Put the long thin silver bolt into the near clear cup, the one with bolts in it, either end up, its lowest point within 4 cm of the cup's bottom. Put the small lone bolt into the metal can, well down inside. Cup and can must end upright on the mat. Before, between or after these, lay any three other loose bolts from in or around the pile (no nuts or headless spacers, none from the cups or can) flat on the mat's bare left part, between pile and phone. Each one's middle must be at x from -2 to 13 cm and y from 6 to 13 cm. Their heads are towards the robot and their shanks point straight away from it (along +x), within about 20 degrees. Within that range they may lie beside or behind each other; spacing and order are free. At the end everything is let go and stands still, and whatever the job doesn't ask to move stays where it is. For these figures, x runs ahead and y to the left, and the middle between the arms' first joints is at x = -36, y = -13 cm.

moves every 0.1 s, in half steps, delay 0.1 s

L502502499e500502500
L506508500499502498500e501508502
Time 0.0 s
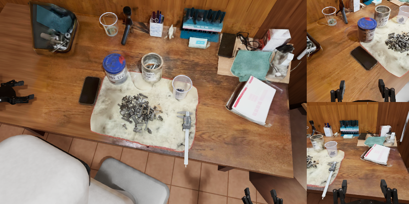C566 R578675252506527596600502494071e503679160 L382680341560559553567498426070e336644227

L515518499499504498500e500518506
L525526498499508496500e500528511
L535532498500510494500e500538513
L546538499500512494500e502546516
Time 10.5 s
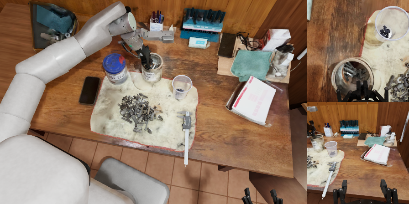C566 R578675252506527596600502494070e503679160 L497703386538593504501503400006e413639332

L497502520494488496500e508504497
L497502510497494499500e504502499
hold
hold
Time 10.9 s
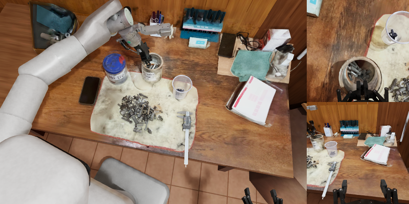C566 R578675252506527596600502494070e503679160 L496703390540592503508500400006e415640332

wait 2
L501504502
L503506501
L506512500
L509518501
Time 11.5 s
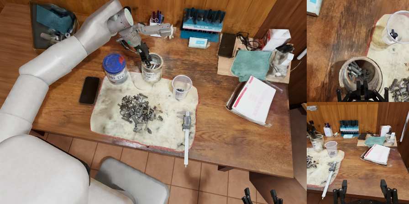C566 R578675252506527596600502494070e503679160 L497704390540592503509500400006e416641332

L509522501
L511524500
L511524500
L511524500
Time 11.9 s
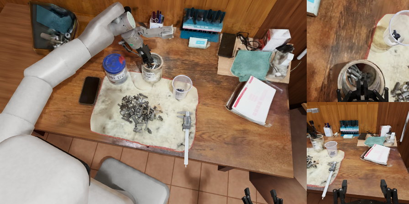C566 R578675252506527596600502494070e503679160 L498708390540591503509500400006e418642331

L509524501
L509522501
L506516500
L504512501
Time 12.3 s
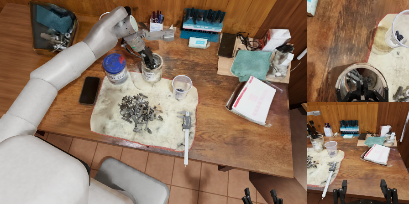C566 R578675252506527596600502494070e503679160 L500712390540591503509500400006e422644330

L501506502500500500514
L500504500500500500508
L500502500500500500505
hold
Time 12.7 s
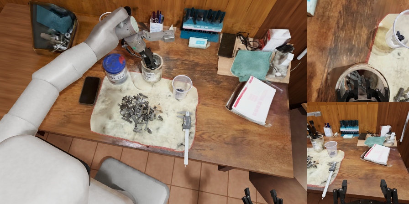C566 R578675252506527596600502494070e503679160 L501713390541591503509499400015e423644329

hold
hold
L496490499
L491482499
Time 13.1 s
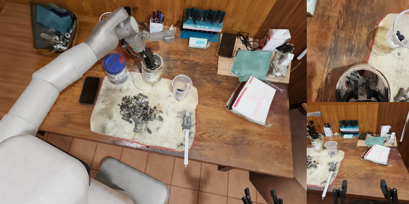C566 R578675252506527596600502494070e503679160 L501713390540591503509499400015e422644329

L483462500502500499510
L479448501502500499510
L477440502502500499507
L477440502
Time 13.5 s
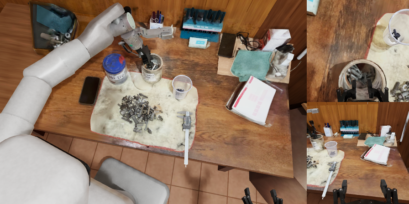C566 R578675252506527596600502494070e503679160 L497705390540592503509500400024e416641332

L481452500e473466507
L485464501e480470505
L487484505
L495492504
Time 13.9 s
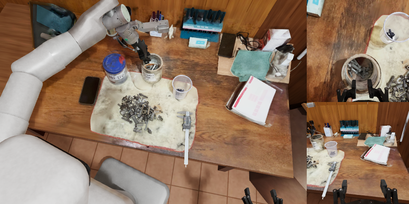C566 R578675252506527596600502494070e503679160 L494699389540591504509500400024e411636333

hold
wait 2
L506500492501506502500e502498499
L520510466504518505500e506498500
L538522427508534512500e512496498
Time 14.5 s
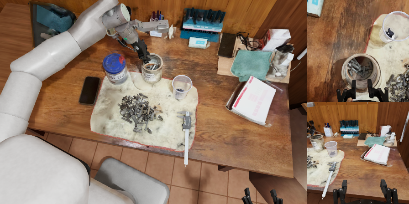C566 R578675252506527596600502494070e503679160 L495699387539592503504501400024e412636333

L551534387513552519500e518496496
L553544356516564522500e524494496
L541554333515572524500e526494495
L520562321516578526500e528494494
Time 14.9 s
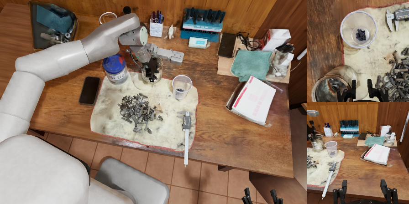C566 R578675252506527596600502494070e503679160 L503706366528596499469508405024e415635332

L500566318514580527500e527492493
L477564326511576526500e527492493
L461558346508568523500e523494494
L453548372507560519500e519494493
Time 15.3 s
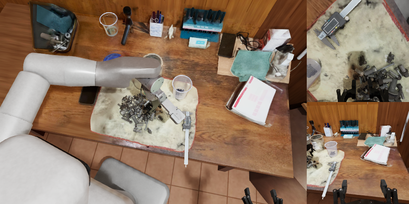C566 R578675252506527596600502494070e503679160 L502719331509600498424506435024e420634331

L455536403505546515500e515496495
L471520440501528510500e511498496
L488508477501512504500e506498498
L499502496
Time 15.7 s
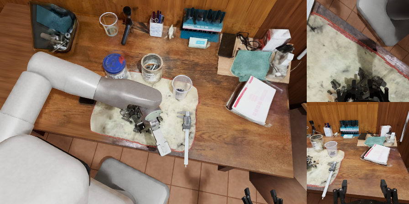C566 R578675252506527596600502494070e503679160 L495725315500600499409500458024e422633330

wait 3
L500502500
L500506500
L501514497
L501522496e513494495
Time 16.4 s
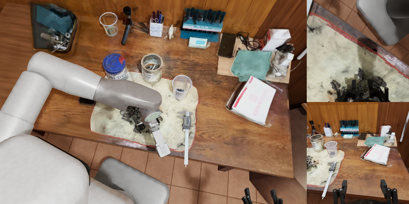C566 R578675252506527596600502494070e503679160 L495726314500600500409500459024e423633330

L499526498e513494495
L499524504
L501524502
L499526498
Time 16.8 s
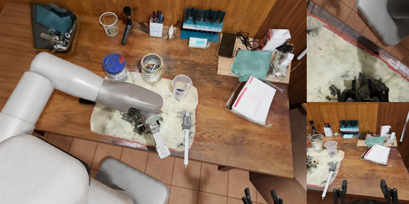C566 R578675252506527596600502494070e503679160 L495730314500600501409500459024e424633329

L499526498
L499524498
L500520500
L498514501
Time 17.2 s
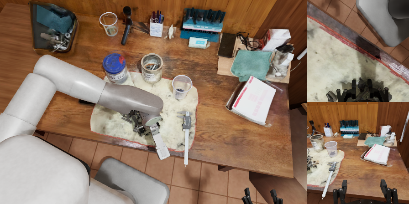C566 R578675252506527596600502494070e503679160 L495735314500600500409500459024e425636329

L498508501498498501494
L500504500498498501494
L500502500500500500488e506494498
L499500498500500500489e504492499
